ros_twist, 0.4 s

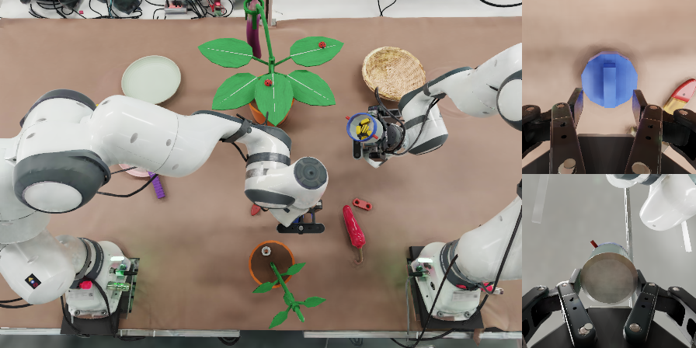R 277 -231 376, -27 56 78, -94 0 -33, 65. L 152 -73 96, 0 0 -100, -1 100 0, 49. Camera -84 17 1053, 35 1 -94, 0 -100 -1

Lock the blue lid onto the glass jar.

right_twist: {linear: {x: 0.000, y: 0.000, z: 0.000}, angular: {x: 0.00, y: 0.00, z: 0.00}}
right_gripper: {position: 0.024}
left_twist: {linear: {x: 0.001, y: -0.001, z: -0.027}, angular: {x: 0.00, y: 0.00, z: 0.00}}
left_gripper: {position: 0.048}
